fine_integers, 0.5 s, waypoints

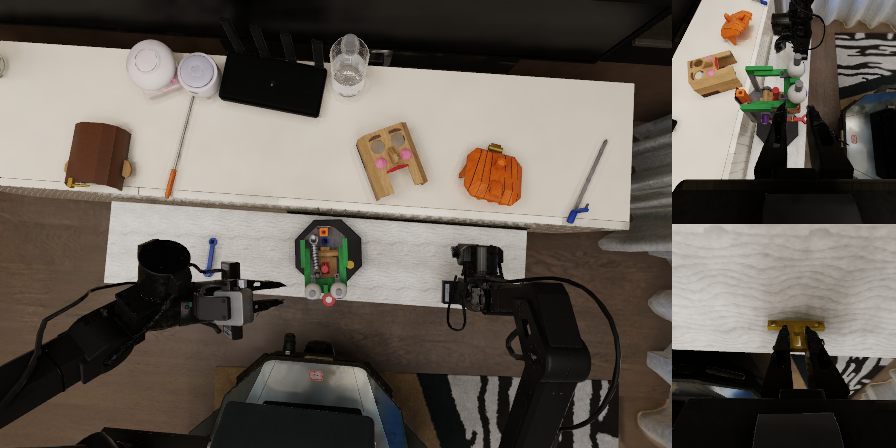R 309 -319 -95, 1 0 -100, 5 -100 0, 13. L 304 49 238, 12 -86 -49, -99 -12 -3, 19. Camera 384 -34 870, 5 1 -100, 8 -100 -1
30882,-31852,-9510,31404,830,133,1269,30380,4852,23819,16803,-15168,10132,1906

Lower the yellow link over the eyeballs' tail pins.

32537,-29105,-2249,32926,-1675,303,0,31598,2955,28652,15098,-17922,12670,1845
